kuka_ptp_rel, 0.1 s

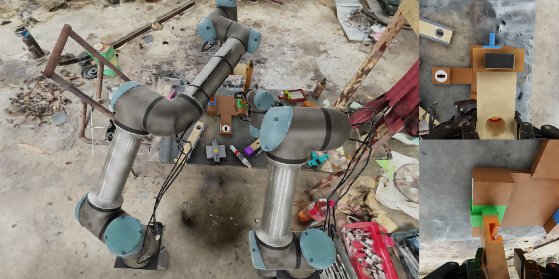R joints 93 -55 106 -189 -83 3, 741 -101 105, 73 17 -66, -12 99 12, 43. L joints 59 -45 35 -85 -98 59, 746 -21 271, 0 -16 -99, 100 1 0, 45. Camera -135 47 1015, 54 1 -84, 6 -100 2

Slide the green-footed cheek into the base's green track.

R: PTP_REL {A1 0.03, A2 -0.02, A3 -0.05, A4 0.07, A5 -0.03, A6 0.03}
R: GRIP(42.8)
L: GRIP(5.2)
